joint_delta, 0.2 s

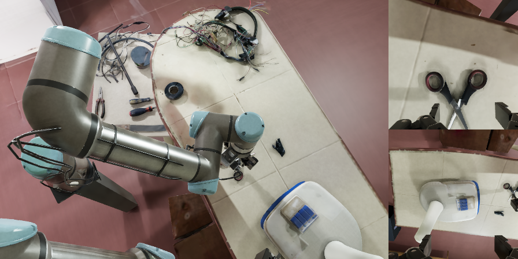R joints 44 -128 111 -95 -70 -42, 372 -333 434, 49 -2 -87, 0 100 -2, 87. L joints 49 -66 104 -128 -90 -52, 520 -17 57, 0 0 -100, -18 98 0, 78. Camera 250 -163 1149, 18 27 -95, 83 -55 0

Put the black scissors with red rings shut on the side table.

R500500500500500500501 L491510489501499490501
